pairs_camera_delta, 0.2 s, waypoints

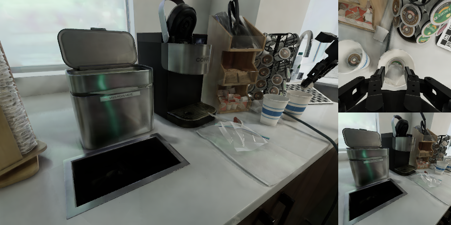R 537 -116 631, -25 68 69, 84 -20 50, 35. Camera 307, 2 -91 -41

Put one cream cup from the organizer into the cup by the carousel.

position x=+4 y=+0 z=+0 rotation rx=-0.3 ry=+0.2 rz=-0.4 grip=-35
